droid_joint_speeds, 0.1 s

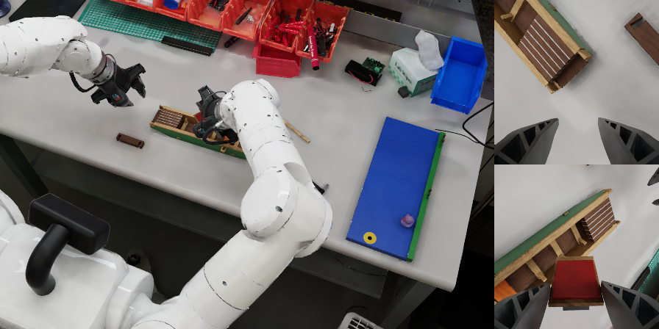R joints 40 -70 -50 -87 27 -24 25, 526 51 119, 24 55 -80, 27 76 60, 42. L joints -62 -67 92 -98 -41 -24 -24, 503 262 87, 33 -17 -93, -75 56 -36, 32. Camera -101 -397 1181, 45 24 -86, 48 -88 0

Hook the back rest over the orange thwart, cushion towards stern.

[-0.10, -0.07, 0.04, 0.32, 0.71, 0.04, 0.54, 1.00, 0.00, 0.00, 0.00, 0.00, 0.00, 0.00, 0.00, 0.62]
